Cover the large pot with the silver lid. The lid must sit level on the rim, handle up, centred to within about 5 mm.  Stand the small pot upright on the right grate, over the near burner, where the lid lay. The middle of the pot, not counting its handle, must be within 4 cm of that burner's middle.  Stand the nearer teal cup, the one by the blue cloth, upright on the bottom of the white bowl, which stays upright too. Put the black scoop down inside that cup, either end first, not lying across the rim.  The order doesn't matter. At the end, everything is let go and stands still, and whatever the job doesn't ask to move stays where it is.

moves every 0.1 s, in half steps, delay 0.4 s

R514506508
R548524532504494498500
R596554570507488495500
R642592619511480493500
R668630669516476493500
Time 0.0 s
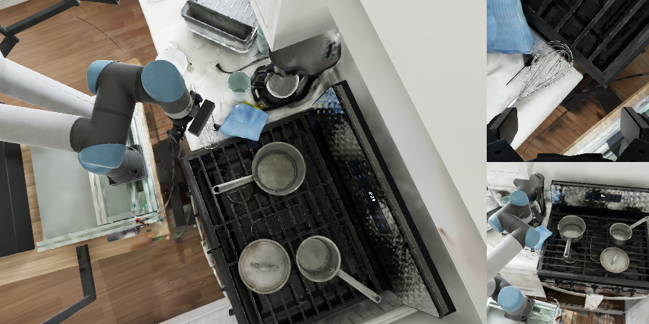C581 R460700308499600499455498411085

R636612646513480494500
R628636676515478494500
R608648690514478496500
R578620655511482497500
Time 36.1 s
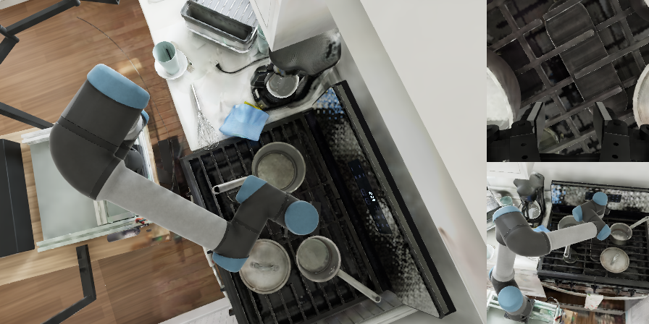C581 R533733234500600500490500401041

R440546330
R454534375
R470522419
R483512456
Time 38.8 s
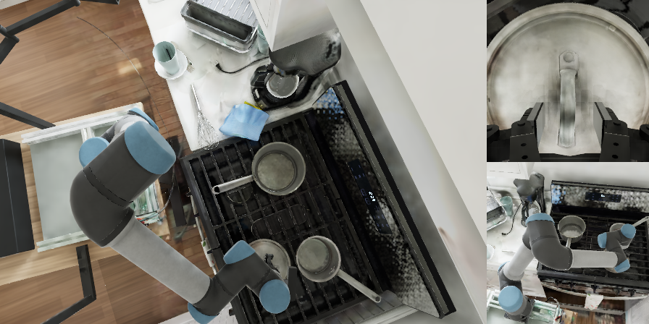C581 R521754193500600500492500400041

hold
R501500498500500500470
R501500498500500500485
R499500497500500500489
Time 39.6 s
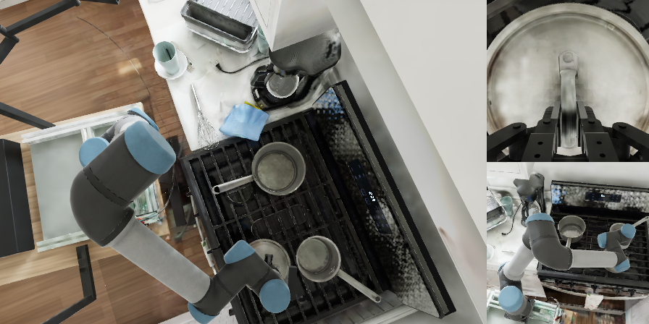C581 R521754193500600500493500400011

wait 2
R500488500
R500476500
R500464500
R501452498
R501446498
R502444497
R502444497
R502442497
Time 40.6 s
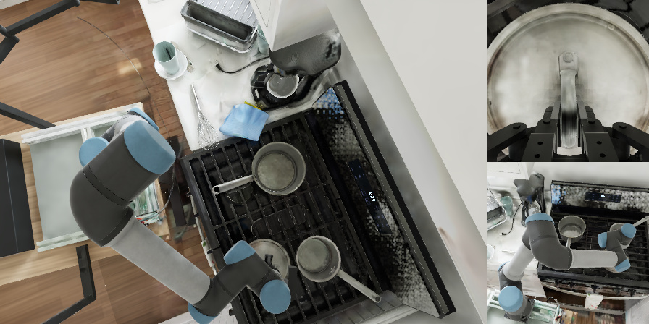C581 R521752193499600501493500400011

R501440498
R501440498
R501438498
R501442498
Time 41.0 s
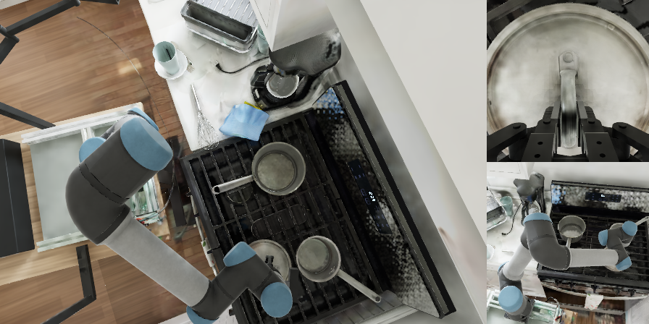C581 R521747193499600501493501400011

R501442498
R501440498
R501440498
R502438497
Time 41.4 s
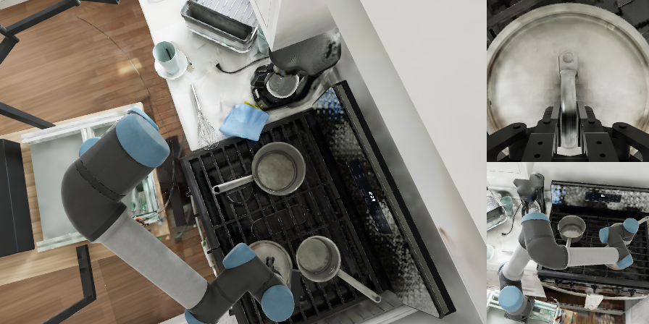C581 R521740193499600501493501400011

R502438497
R501442498
R501454498
R501466498
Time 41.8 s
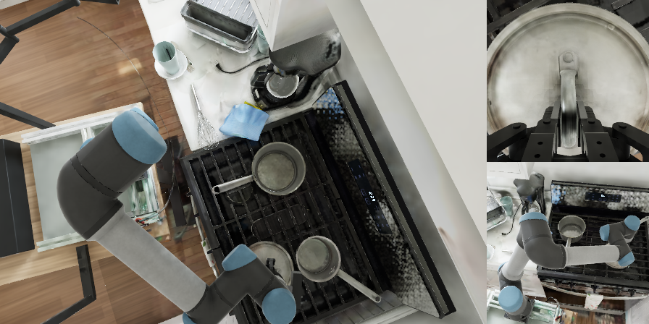C581 R521736193499600501493501400011

R501474498
R501482498
R501486498
R501492498
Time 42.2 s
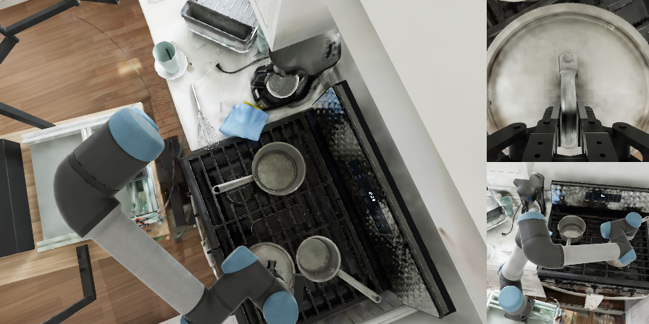C581 R521730193499600501493501400011

R500496500
hold
hold
hold
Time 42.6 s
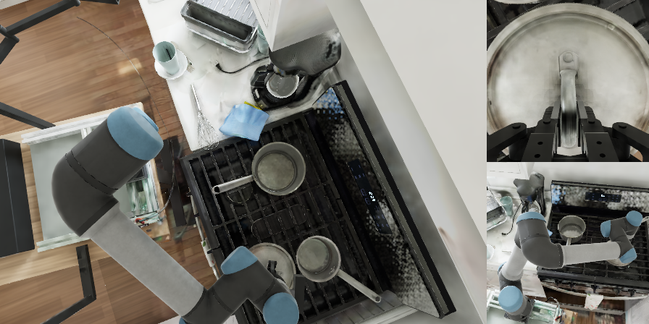C581 R521728193500600500493500400011

R498504499
R498504499
R498504499
R500504500
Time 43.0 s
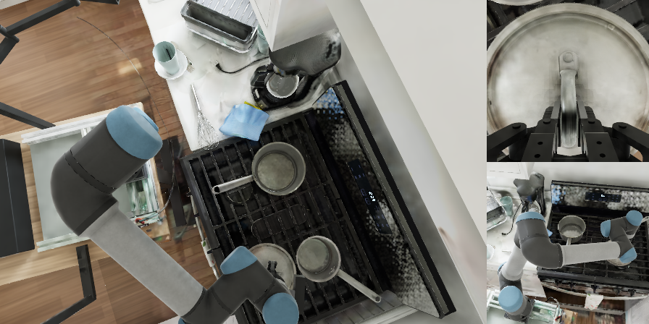C581 R521728192500600500493500400011

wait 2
R511502525
R535498589499500497490
R565494682
R586488786498500492490
R573488753497500494490
R551488694498500495490
R542488738498500492490
R531486794499500490490
R523488755500500491490
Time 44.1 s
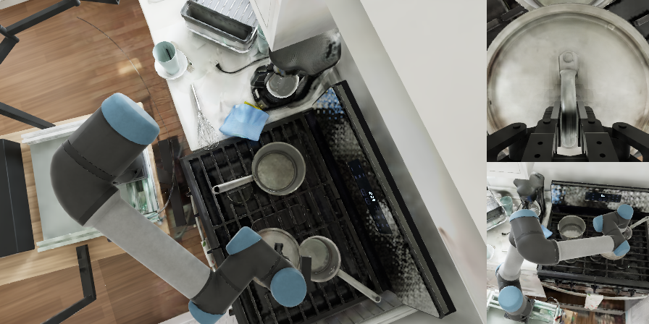C581 R530728218502600499492499400011

R508488790500500491490
R500490711501500494490
R488490712501500494490
R484492675501500494490
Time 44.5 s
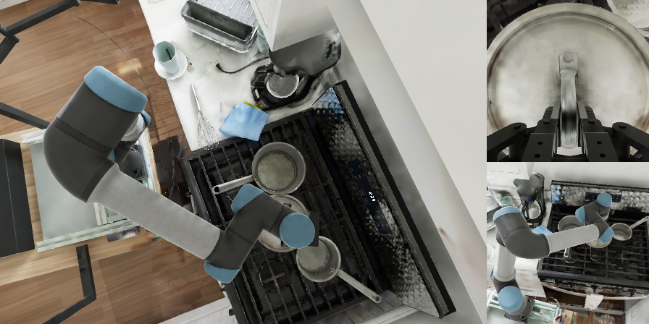C581 R534727248505600499492499400011

R486492630
R488494585
R494494547
R497494526
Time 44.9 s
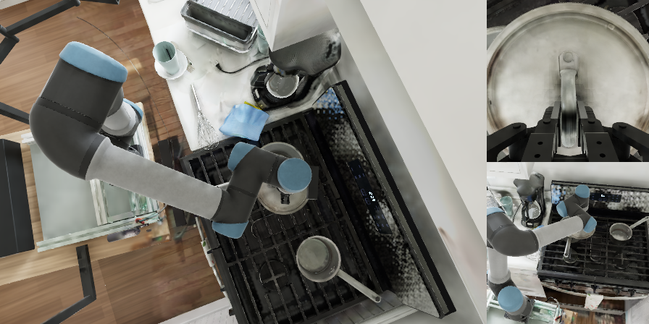C581 R534726271507600499492500400011

R499496513
R501496507
R500496504
R501496503
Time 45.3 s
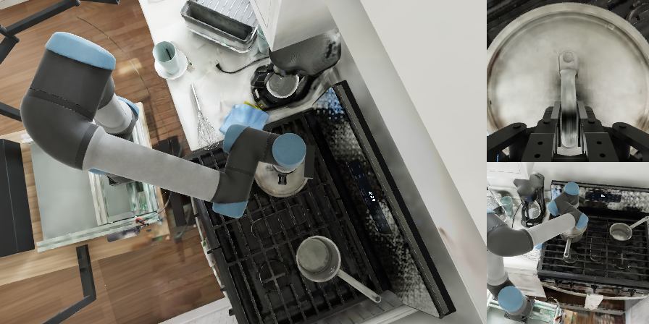C581 R532726280508600499492500400011

hold
hold
hold
hold
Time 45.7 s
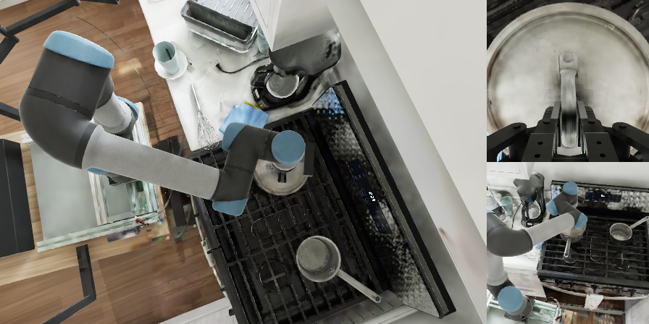C581 R532725281509600499492500400011

R499512497
R499520497
R499524497
R494522499
R489520499
R491520500501500507490
R495520497502500513490
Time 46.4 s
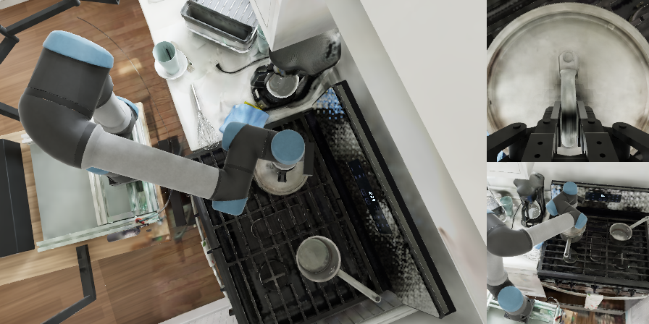C581 R532726281509600499492500400011

R498516496502500513529
R499512497501500510529
R501510498501500507529
R501506498500500504529
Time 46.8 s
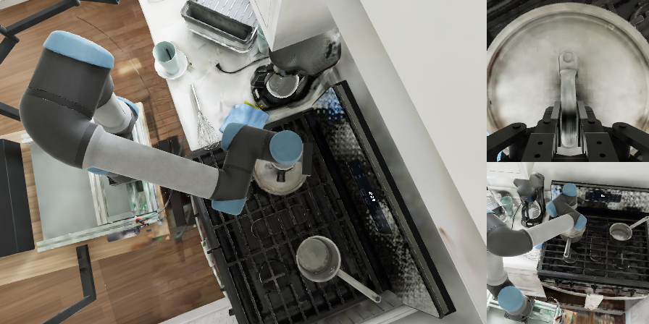C581 R531728282508600499492500400011

R501506498499500502522
R501506498499500502506
R500506500
R500504500
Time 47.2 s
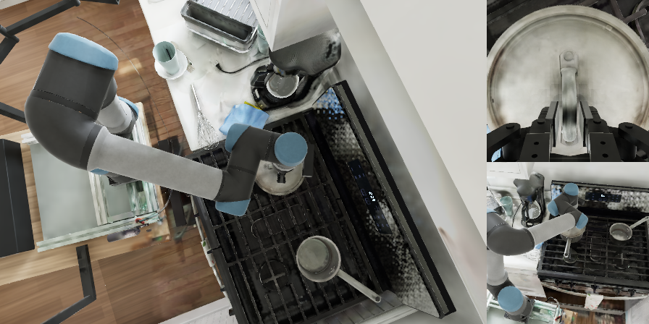C581 R531729281504600500492500400033

hold
hold
hold
hold
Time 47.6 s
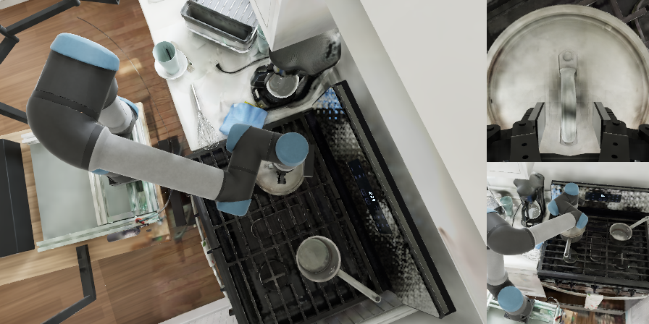C581 R531730281503600500492500400040

hold
R500486500
R500474500501500503500
R500464500
R500454500502500505500
R500450500
R500454500
R500466500
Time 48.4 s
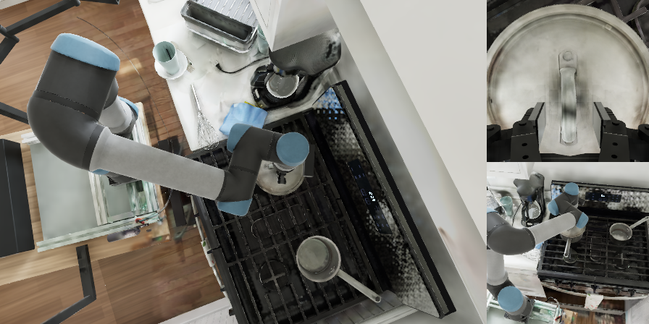C581 R531728281503600500492500400040

R500476500
R500484500
R500490500
R500492500
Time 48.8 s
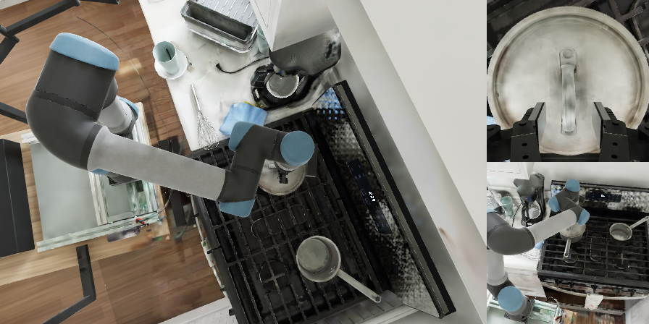C581 R531723281500600500492500400040

R500494500
R500496500
hold
hold
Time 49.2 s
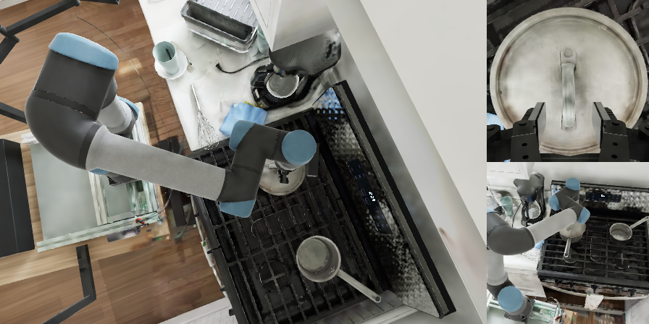C581 R531722281500600500492500400040

hold
hold
hold
R506500494
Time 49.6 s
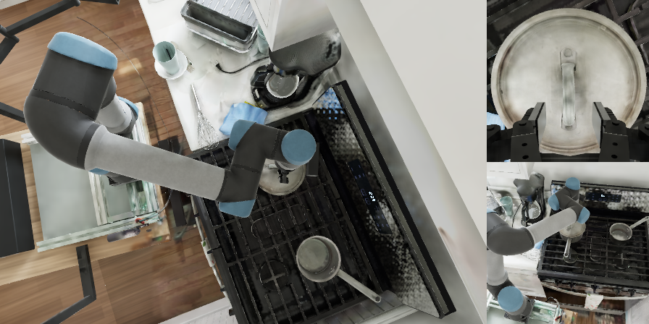C581 R532721281501600500492500400040

R522500478501498503500
R546498450
R575498416504496505500
R600500380505496503500
R621504343507496504500
R632512308510494503500
R635522278511494504500
R602522321510496503500
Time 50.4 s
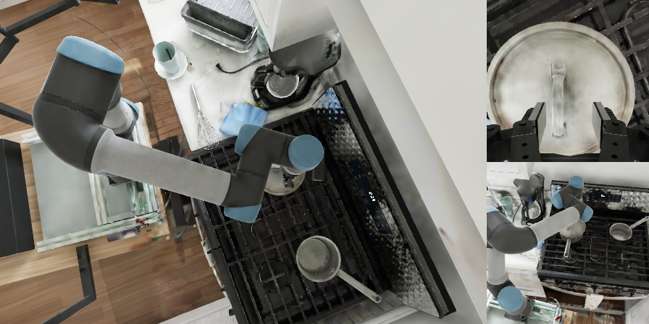C581 R538720275500600501493501400040

R595530303510494503500
R585540289511494501500
R580552262512494500500
R558546308509496500500
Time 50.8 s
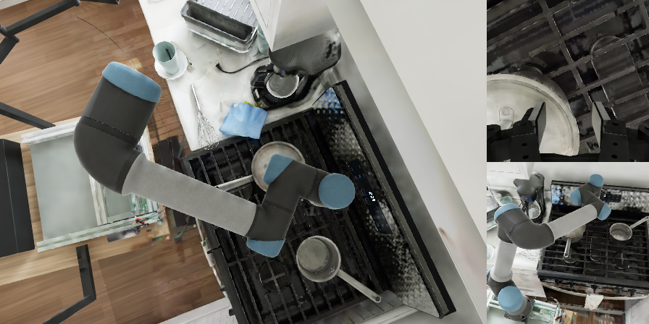C581 R555721250499600505496505400040

R545554298510496499500
R529562298510496499500
R520568291510494499500
R506572294510494499500
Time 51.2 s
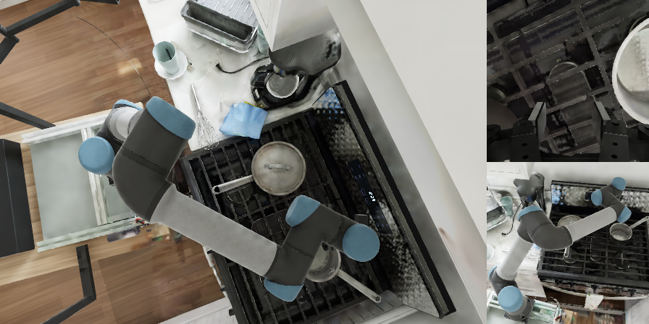C581 R564725228499600509498509400040

R495570313510496499500
R489564344508496498500
R487552385505498498500
R490538425
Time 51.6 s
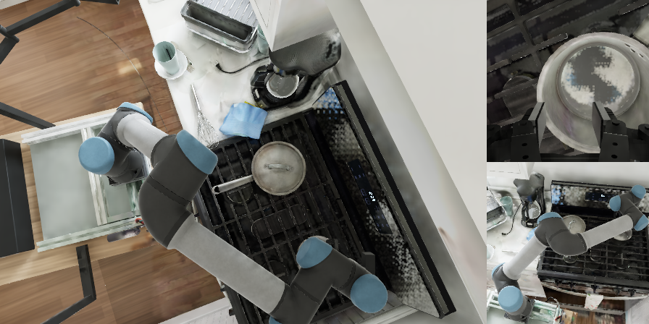C581 R568732201499599513501513401040

R492526457
R495518476
R495512488
R497510494
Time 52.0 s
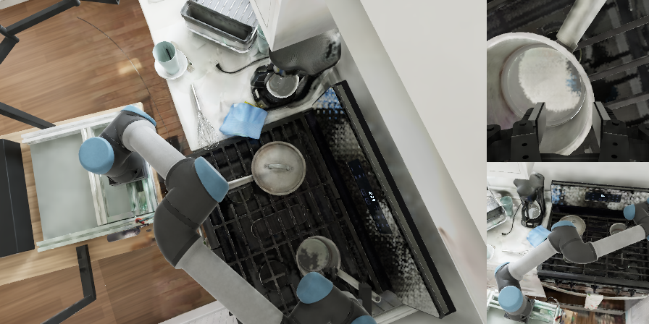C581 R567737186500599515502515401040

R498510496
R498506499
R498504499
hold
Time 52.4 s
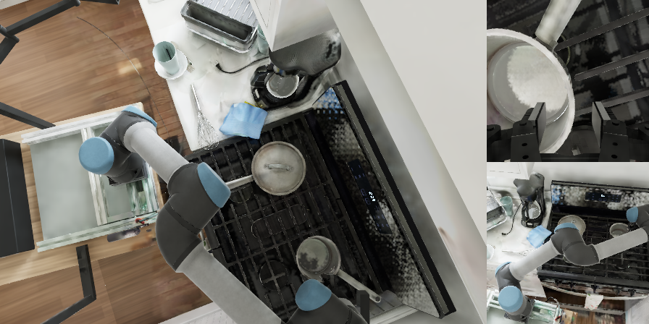C581 R567738184500599515502515401040

hold
hold
R502522505
R500566512
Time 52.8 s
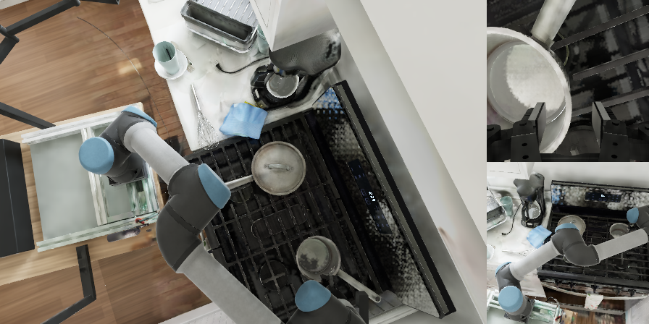C581 R567739184500599515502515401040

R500586516
R500574516
R499548513
R501524510
R502506505
R502498504
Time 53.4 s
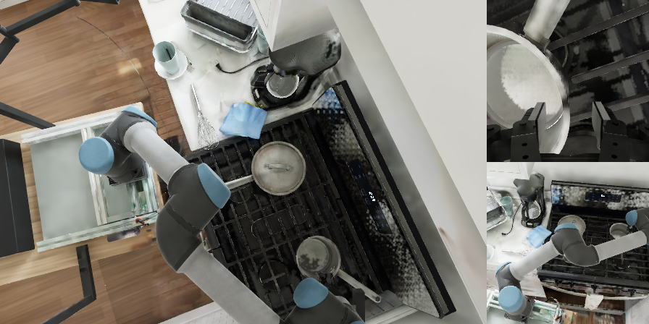C581 R566749185499599516502516401040

R502492504
R502490504
R502492504
R503494502
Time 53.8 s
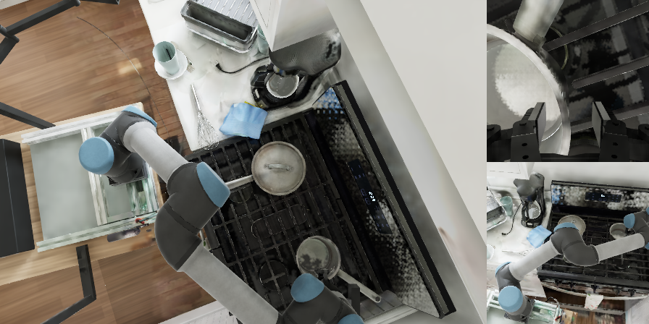C581 R566752185499599516502516401040

hold
hold
hold
hold
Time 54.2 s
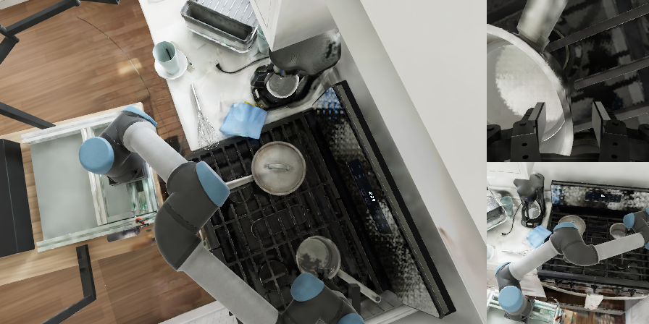C581 R566751186500599515502515401040

hold
R498504499502500501460
R498506499502500501460
R498506499502500501460
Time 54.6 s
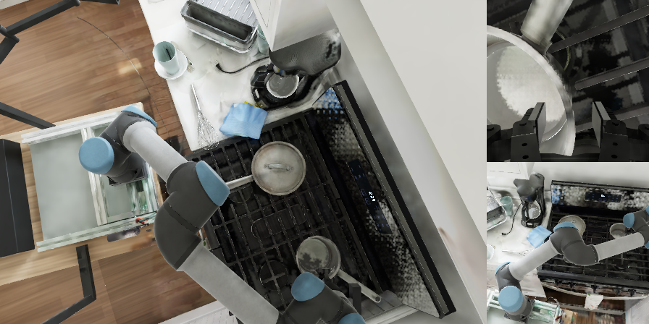C581 R567750186500599515502515401040

R498506499
R498504499500500500472
R498502499500500500487
R498502499500500500493
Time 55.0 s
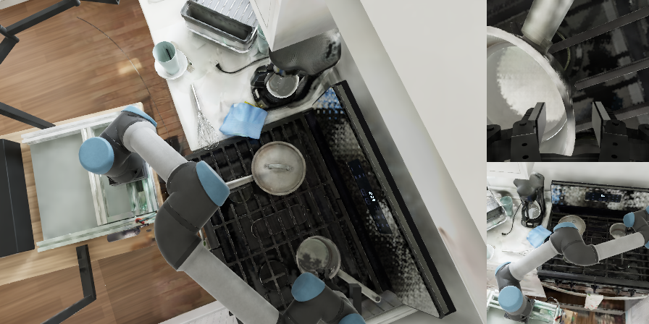C581 R567750186500599516502516401021

R498500499500500500493
R498500499500500500493
hold
hold
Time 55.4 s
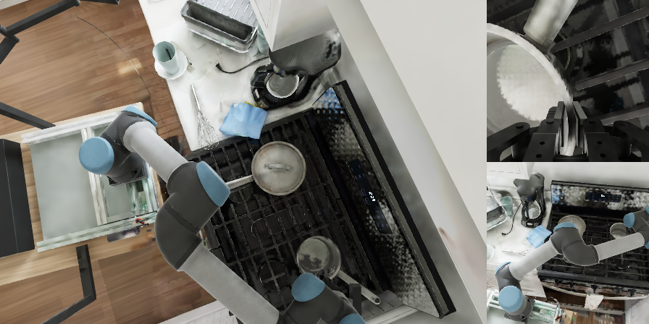C581 R567751186500599516502516401007

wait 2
R498488499
R499476502
R499464502
R500464500
R501468498
R503476499
R503480499
R503484499
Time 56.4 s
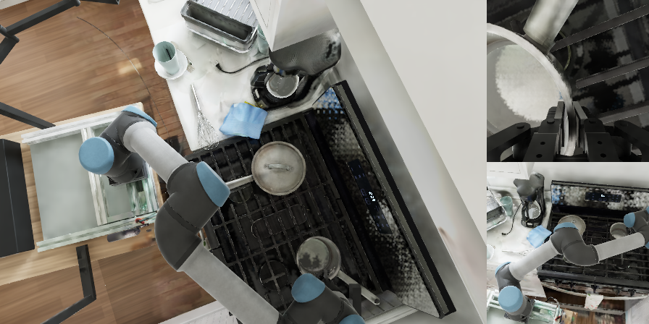C581 R566749186499599516502516401007

R503486499
R503488499
R503490499
R502492501
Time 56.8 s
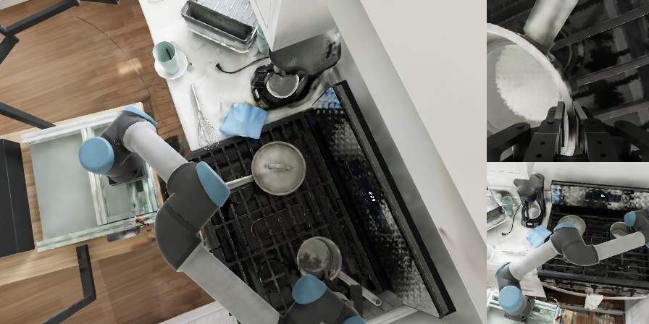C581 R566748186499599516502516401007

R500494500
hold
hold
hold
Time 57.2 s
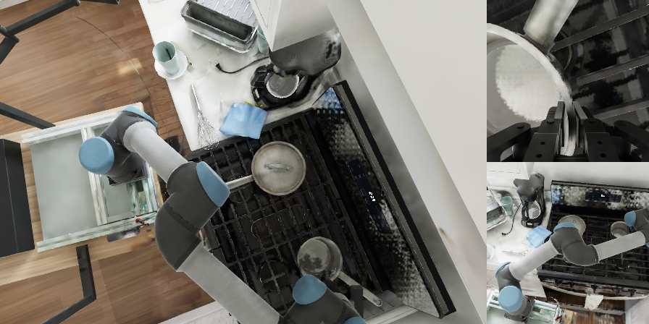C581 R566746186500599516502516401007

R500504500
R500506500
R500504500
R500504500
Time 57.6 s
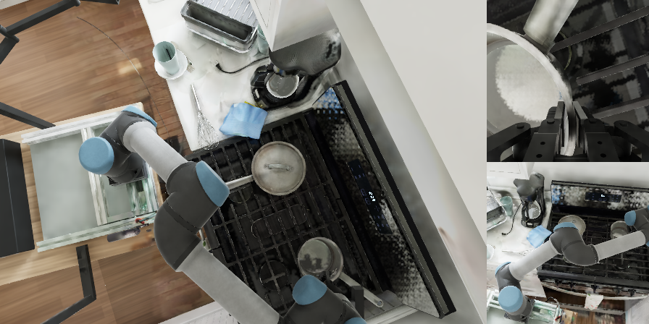C581 R567746186500599516502516401007

R500504500
R500504500
R495504497500504500493
R479502484500512500493
R455500465499526502493
R427494447499544502493
R396488432497560501493
R366488424498574499493
R342488426498584499493
R323492434498588499493
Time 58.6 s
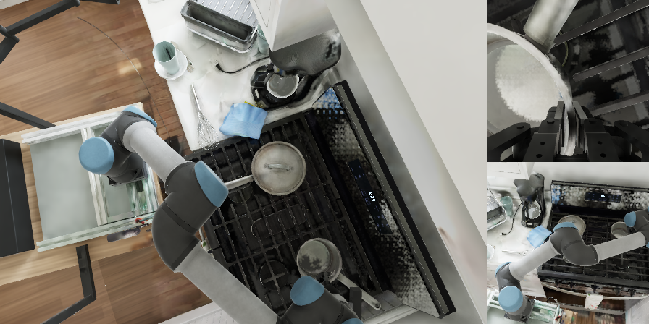C581 R563747183500599516495516401007

R316494448501590498493
R317498463501586498493
R328500478501580498493
R354502491501568498493
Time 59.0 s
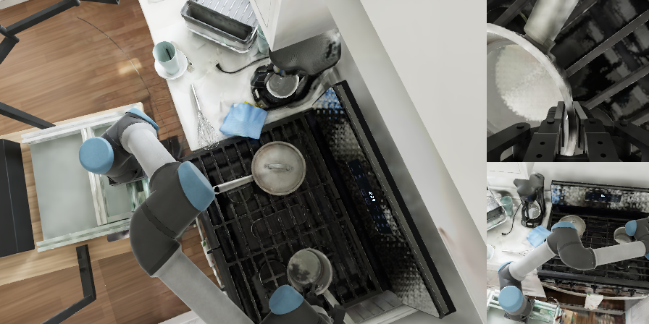C581 R545746173505599514461515409007

R388502499501550498493
R427500500498534499493
R458498501498520499493
R477496501498510499493
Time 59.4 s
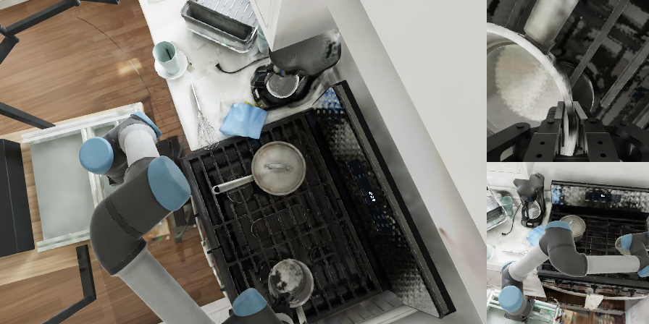C581 R526746170510599512436515425007

R488496500
R494494499
R497494498
R498494499
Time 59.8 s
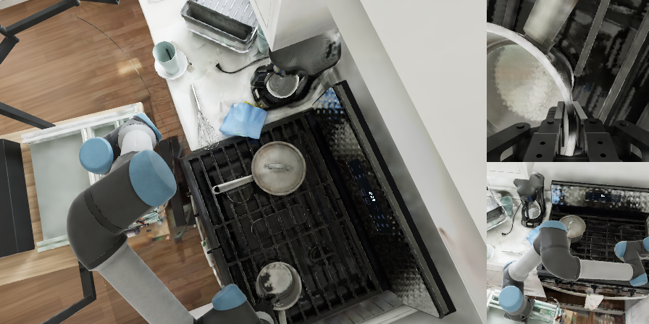C581 R518747170511599511426515434007

R498496499
hold
hold
hold
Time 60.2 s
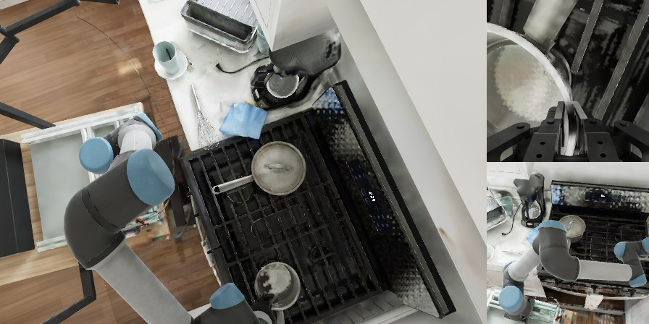C581 R517746170512599510426515435007

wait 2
R502514501
R502526501
R502524501
R502526501
R502526501
R502520501502500501529
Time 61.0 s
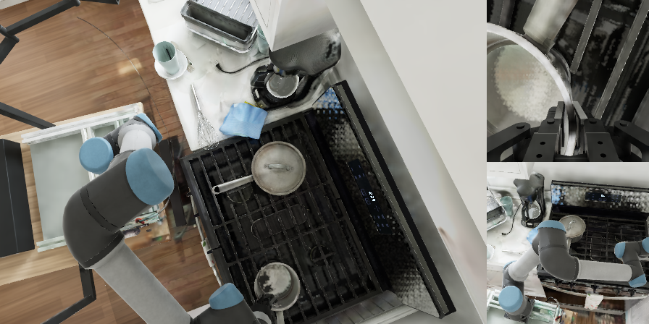C581 R517746170512599510426515435007

R501518503502500501529
R501514503502500501529
R501512503502500501529
R499510502502500501522
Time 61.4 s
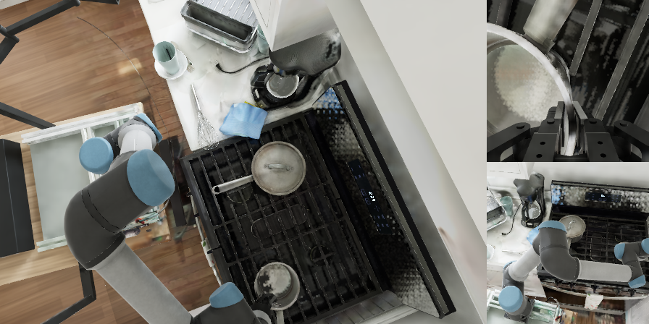C581 R517748170512599510426515435007

R499510502502500501506
R499510502
R499508502
R499506502
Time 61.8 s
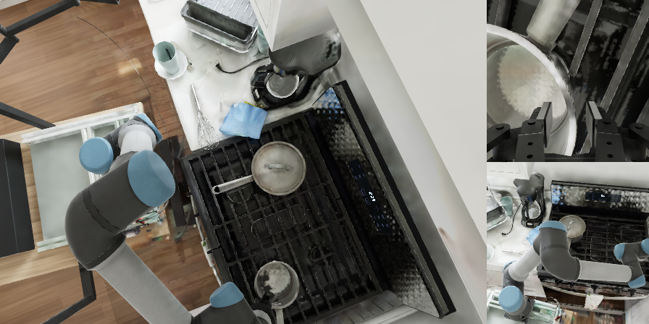C581 R517749170512599510426516435036

hold
hold
hold
hold
